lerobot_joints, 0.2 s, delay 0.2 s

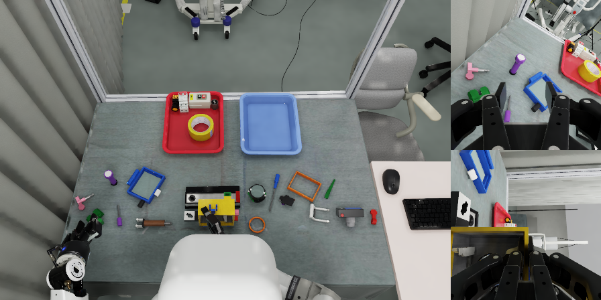R joints -19 -13 68 -91 153 9 33, 386 44 168, 86 51 -5, 6 -1 100, 7. L joints 22 22 29 -129 -36 20 -49, 326 403 243, 88 7 -48, 30 -86 42, 50. Camera -14 -23 1292, 49 0 -87, 1 -100 0
{"right_j1.pos": -19.0, "right_j2.pos": -12.7, "right_j3.pos": 68.4, "right_j4.pos": -90.9, "right_j5.pos": 153.0, "right_j6.pos": 8.5, "right_j7.pos": 33.4, "right_grip.pos": 8, "left_j1.pos": 22.3, "left_j2.pos": 21.8, "left_j3.pos": 29.4, "left_j4.pos": -129.2, "left_j5.pos": -35.8, "left_j6.pos": 20.2, "left_j7.pos": -49.4, "left_grip.pos": 57}

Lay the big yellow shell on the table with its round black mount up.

{"right_j1.pos": -30.7, "right_j2.pos": -28.1, "right_j3.pos": 69.6, "right_j4.pos": -97.2, "right_j5.pos": 145.3, "right_j6.pos": 14.1, "right_j7.pos": 6.3, "right_grip.pos": 0, "left_j1.pos": 13.0, "left_j2.pos": 24.4, "left_j3.pos": 23.9, "left_j4.pos": -128.3, "left_j5.pos": -20.5, "left_j6.pos": 16.6, "left_j7.pos": -57.1, "left_grip.pos": 55}
